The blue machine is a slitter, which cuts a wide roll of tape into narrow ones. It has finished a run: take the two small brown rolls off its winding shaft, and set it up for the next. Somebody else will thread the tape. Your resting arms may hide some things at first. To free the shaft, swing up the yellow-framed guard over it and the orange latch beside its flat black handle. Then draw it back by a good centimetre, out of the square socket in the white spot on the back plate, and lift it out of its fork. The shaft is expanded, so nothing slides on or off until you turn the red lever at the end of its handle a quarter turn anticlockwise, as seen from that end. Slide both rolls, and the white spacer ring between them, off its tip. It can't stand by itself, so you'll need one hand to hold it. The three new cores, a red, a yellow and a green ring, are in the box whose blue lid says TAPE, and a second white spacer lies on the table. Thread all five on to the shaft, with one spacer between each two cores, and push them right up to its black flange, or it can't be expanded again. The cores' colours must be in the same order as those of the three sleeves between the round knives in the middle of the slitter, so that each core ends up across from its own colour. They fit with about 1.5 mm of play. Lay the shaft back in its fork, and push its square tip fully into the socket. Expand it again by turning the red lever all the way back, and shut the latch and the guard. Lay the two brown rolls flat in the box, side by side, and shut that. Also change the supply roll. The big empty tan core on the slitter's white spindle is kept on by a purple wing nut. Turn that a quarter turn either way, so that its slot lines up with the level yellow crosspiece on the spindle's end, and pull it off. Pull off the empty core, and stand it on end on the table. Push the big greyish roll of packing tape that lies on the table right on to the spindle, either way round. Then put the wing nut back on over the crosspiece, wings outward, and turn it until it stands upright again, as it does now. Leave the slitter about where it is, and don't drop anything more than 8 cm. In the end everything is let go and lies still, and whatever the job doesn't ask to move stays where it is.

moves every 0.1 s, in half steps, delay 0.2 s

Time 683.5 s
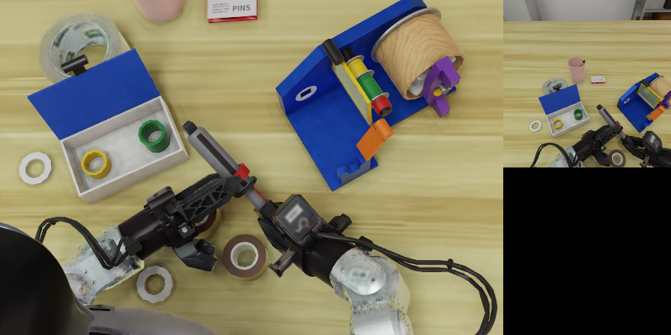C570 R474705305434547559431493428020e510669234 L471697315585502553529414457043e394672275

R504502502 L502496498
R504502502 L502496498
R504502502 L488494495
L476492491
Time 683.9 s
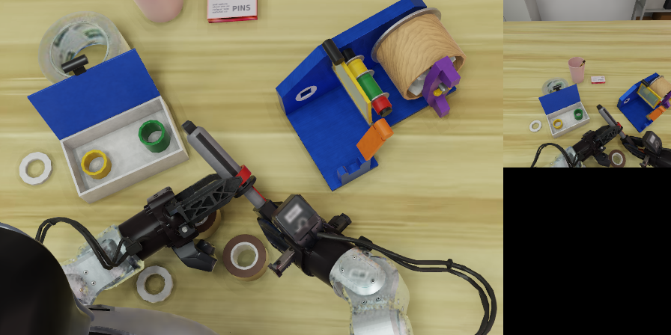C570 R474705305434547559431494428020e510669234 L471697314584502553529414457046e394671275

L467490488
L465488488
L469488488
L473490489498500498500
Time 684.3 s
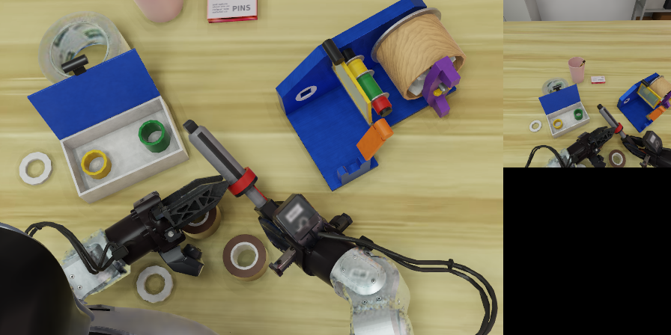C570 R474705305435547559431494428020e510669234 L466696313584503553529414458046e390670273

L484492491490500497500
L490496493484498495500
L492500492474496493500
L488504493470496494500
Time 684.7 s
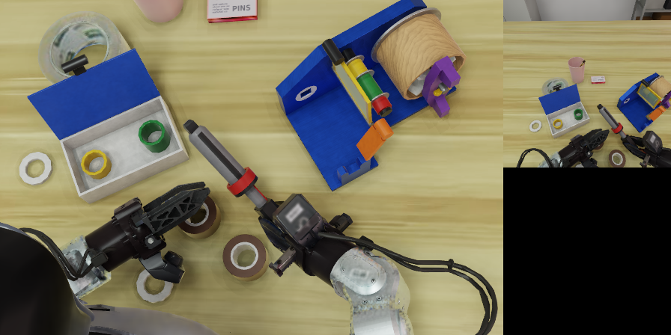C570 R474705305435547559430494428020e510669234 L462695311585503553528413460046e386667272

L486504491464496494500
L485504489458494492500
L485504487454494492500
L485504487454494492500
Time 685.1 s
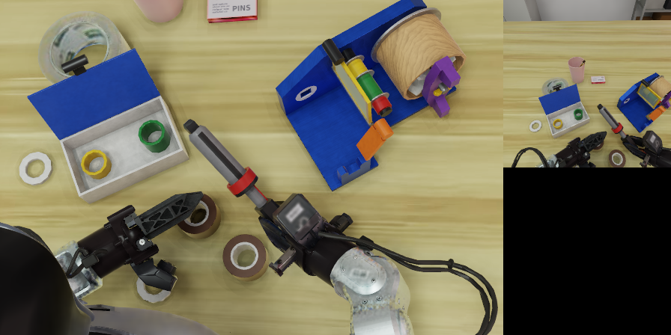C570 R474705305435547559430494428020e510669234 L460696309584510553526406477046e384665271

L485504485454494492500
L485504485453492490500
L485506485453492490500
L485508483452492492500
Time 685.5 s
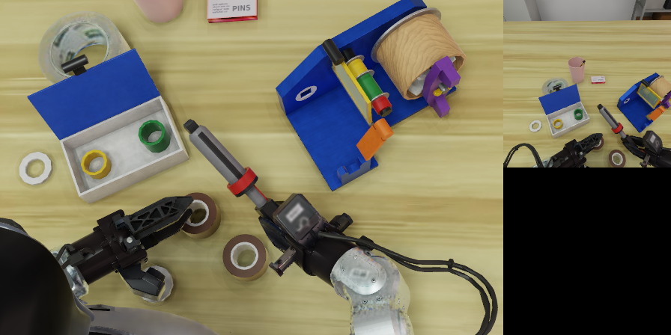C570 R474705305435547559430494428020e510669234 L457697306583522552523403504046e380661270

L483508483452492492500
L485508483452492492500
L485510483454492492500
L485512483454492494500
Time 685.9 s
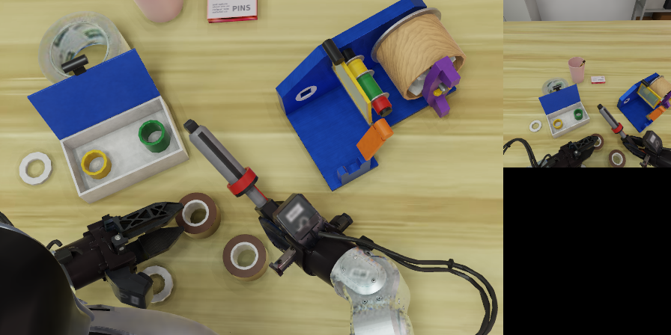C570 R474705305435547559430494428020e510669234 L454699303582533547518407532046e378658269

L483512483452492494500
L485512481452492494500
L485512483454490492500
L485510483454490492500
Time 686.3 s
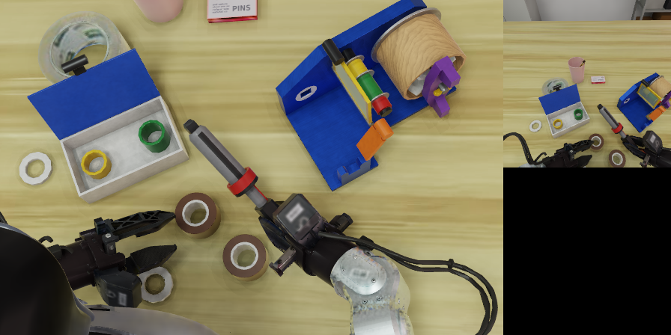C570 R474705305435547559430494428020e510669234 L452702299581543540514420558046e376655269

L483512485454490494500
L481514483454490494500
L481514485454490494500e495494490
L481514485454490494500
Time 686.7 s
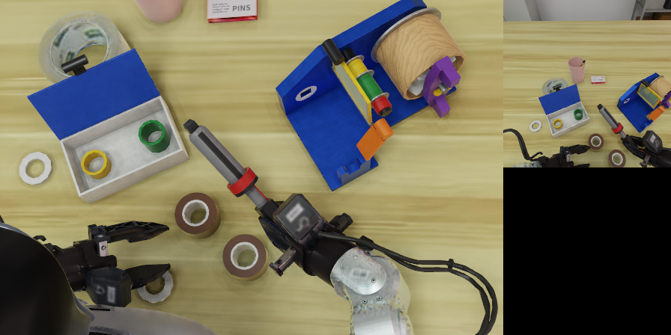C570 R474705305435547559430494428020e510669234 L449704295581550531508438578046e375653268

L481512487454488494500
L479510487456488496500
L479512485458488496500
L481510487462490496500
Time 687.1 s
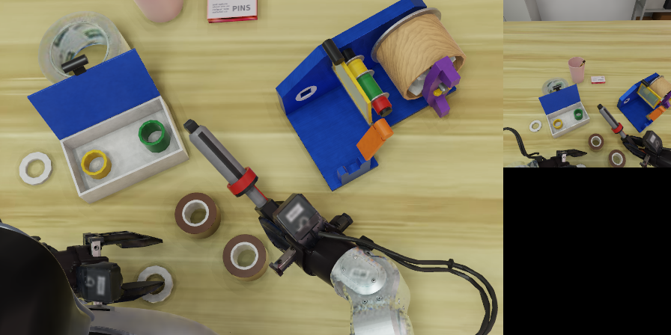C570 R474705305435547559430494428020e510669234 L446707290581555519502465594046e374652267

L484510491468490496500
L486508491472492497500
L486508491472492497500
L486508491472492497500
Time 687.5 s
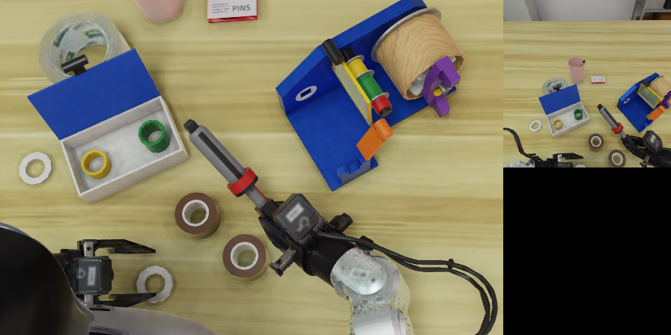C570 R474705305435547559430494428020e510669234 L444709288582556512498483598046e374651267

L486508493476492497500
L490506497486494499500
L494504498492496500500
L496502500
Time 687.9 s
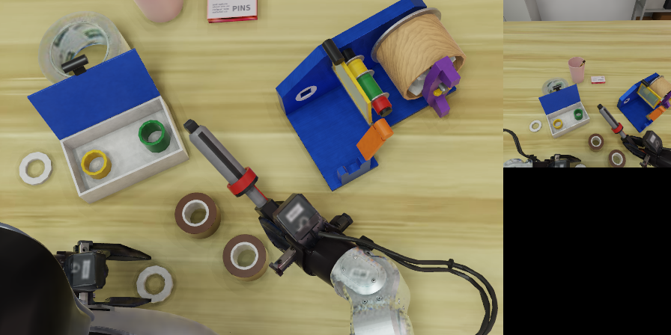C570 R474705305435547559430494428020e510669234 L443710286582556507495496600046e374651267

L496502500
L496502500
L496502502
L496500502
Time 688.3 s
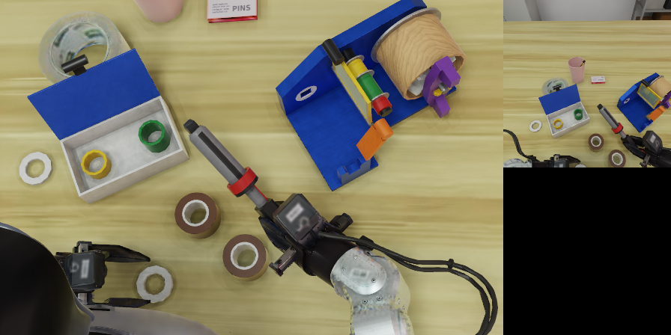C570 R474705305435547559430494428020e510669234 L443710286582556506494498600046e374651267

L496502500
hold
hold
hold
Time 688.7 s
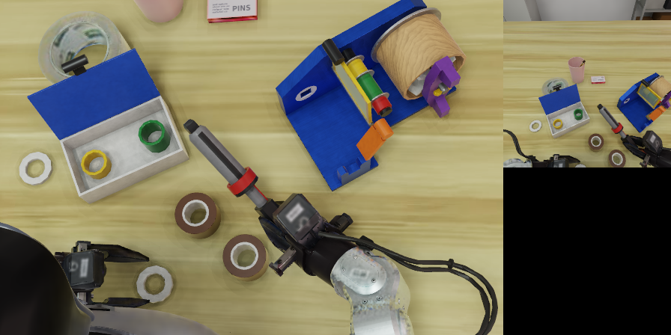C570 R474705305435547559430494428020e510669234 L442710286582556506493499600046e374651267

L500512500502500498516
L500524500502500498516
L500522500502500500509
L500520500
L500518498
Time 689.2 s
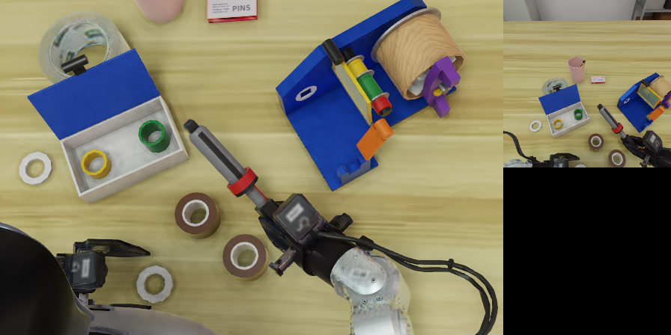C570 R474705305435547559430494428020e510669234 L442713286583556507492499600061e375653267

L502518498
L500518498
L502512498
L502512498
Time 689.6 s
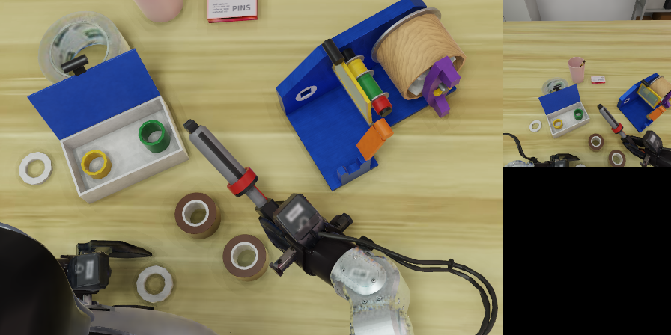C570 R474705305435547559430494428020e510669234 L442716287582556508491499600061e375655267

L502514496
L504512496
L502506496
L502504496
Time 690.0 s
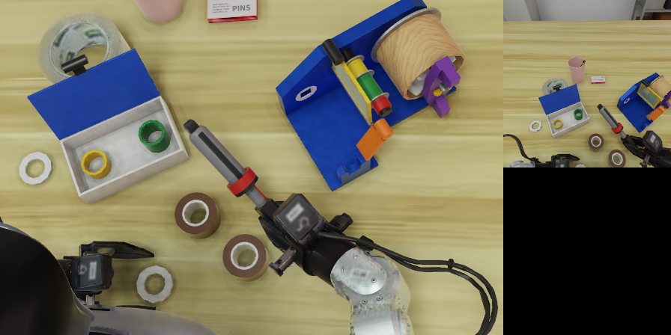C570 R474705305435547559430494428020e510669234 L442718287582556508491499600061e376657267

L500504496
L500504496
L502504496
L500504496
